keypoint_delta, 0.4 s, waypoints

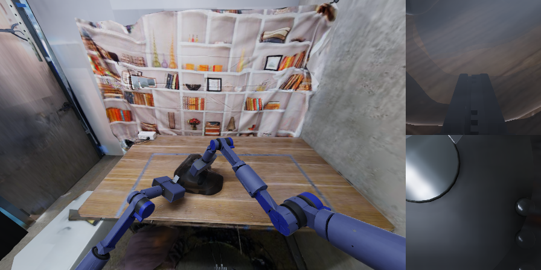R -31 619 559, -28 92 27, 71 1 70, 81. L -123 631 483, 50 56 66, 80 -1 -60, 0. Base. Camera 661, 0 53 85, 100 1 0

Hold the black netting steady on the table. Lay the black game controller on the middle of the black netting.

R500507503528501528471500472 L501501500498504498498504498 B500500500
